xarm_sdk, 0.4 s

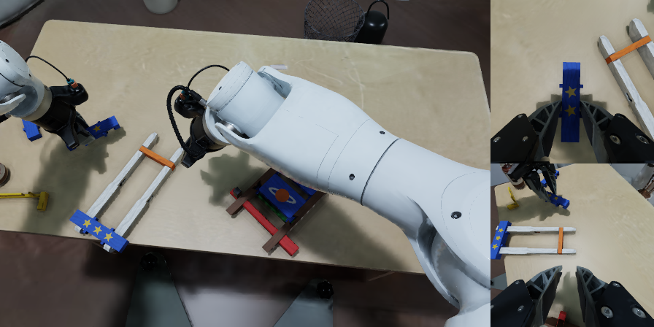R 484 88 123, 16 47 -87, 93 -36 -2, 21. L 506 350 48, 17 -18 -97, -75 -66 -1, 27. Camera 181 -62 745, 41 7 -91, 17 -99 0
right.set_servo_cartesian([484.3, 88.2, 122.7, -179.0, -29.8, 68.7])
right.set_gripper_position(231)
left.set_servo_cartesian([506.2, 350.0, 48.0, -179.6, -14.5, -48.7])
left.set_gripper_position(287)

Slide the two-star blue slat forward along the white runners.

right.set_servo_cartesian([484.1, 88.3, 122.6, -178.9, -29.9, 68.6])
right.set_gripper_position(236)
left.set_servo_cartesian([464.5, 293.1, 54.8, -180.0, -15.1, -77.2])
left.set_gripper_position(0)
